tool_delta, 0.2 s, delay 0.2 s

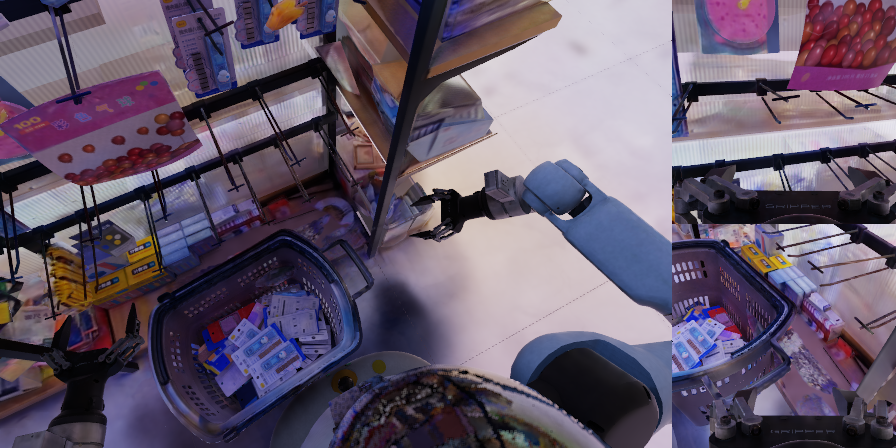R 176 796 361, -71 70 11, 9 -6 99, 73. L -401 658 133, -19 25 95, 98 1 20, 104. Camera 1378, 0 91 40, 100 0 0

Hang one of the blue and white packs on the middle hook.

R516464542507497491494
